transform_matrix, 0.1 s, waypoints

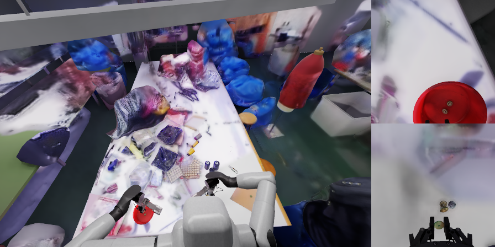R 321 -122 50, 0 -1 -100, 92 40 0, 15. L 268 357 99, 0 0 -100, -88 47 0, 26. Camera -42 59 1247, 70 -4 -72, -8 -100 -3
right matrix: -0.398 0.917 0.001 0.321 0.917 0.398 -0.006 -0.122 -0.005 -0.002 -1.000 0.050; gripper: 0.015
left matrix: -0.470 -0.883 -0.003 0.268 -0.883 0.470 0.002 0.357 -0.001 0.004 -1.000 0.099; gripper: 0.026

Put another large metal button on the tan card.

right matrix: -0.342 0.940 0.004 0.317 0.940 0.342 -0.005 -0.172 -0.006 0.002 -1.000 0.060; gripper: 0.000
left matrix: -0.456 -0.890 -0.006 0.274 -0.890 0.456 0.005 0.307 -0.001 0.008 -1.000 0.099; gripper: 0.027
